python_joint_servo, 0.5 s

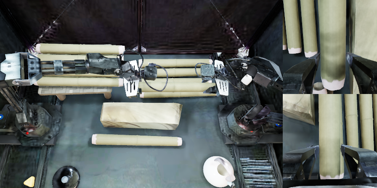R joints -50 -40 53 19 57 -57, 127 -280 162, 9 42 -90, 100 -2 9, 42. L joints 16 10 8 -1 46 16, 131 2 154, 10 -41 -91, -99 -1 -11, 47. Camera -303 17 959, 44 -2 -90, -1 -100 2
right.servo_j([-0.871, -0.695, 0.925, 0.324, 0.988, -0.988])
right.gripper.move(0.042)
left.servo_j([0.280, 0.177, 0.145, -0.010, 0.803, 0.278])
left.gripper.move(0.047)

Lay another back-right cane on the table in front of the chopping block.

right.servo_j([-0.041, -0.690, 0.938, -0.146, 0.872, 0.034])
right.gripper.move(0.029)
left.servo_j([0.030, -0.033, 0.418, 0.169, 0.734, -0.054])
left.gripper.move(0.029)
